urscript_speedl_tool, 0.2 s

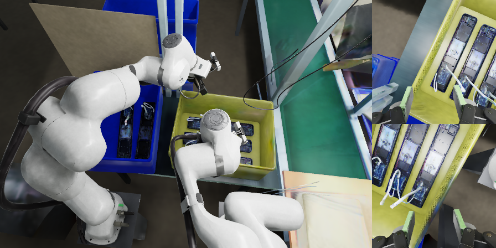R 128 860 345, 11 98 13, 34 9 -94, 59. L 92 833 648, 37 91 16, 33 3 -94, 60. Camera 1148, 2 88 48, 100 -2 0

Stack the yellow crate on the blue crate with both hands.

speedl(in_tool([-0.018, 0.004, 0.031, -0.09, -0.12, 0.34]), a=5) # right
rq_move(77) # right
speedl(in_tool([0.108, 0.017, 0.085, -0.12, -0.04, 0.31]), a=5) # left
rq_move(75) # left
